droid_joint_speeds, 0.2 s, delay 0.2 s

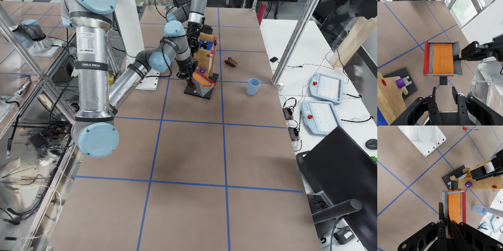R joints 49 -91 139 -86 118 -75, 380 -346 316, 21 21 -95, 69 66 30, 7. L joints -31 -156 -87 -103 -129 -44, 362 -205 339, -17 -53 -83, -61 -61 51, 46. Camera 414 -1141 1008, -3 58 -82, 100 6 0

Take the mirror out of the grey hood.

[0.00, 0.00, 0.00, 0.00, 0.00, 0.00, 1.00, 0.00, 0.00, 0.01, 0.00, 0.00, 0.00, 0.48]
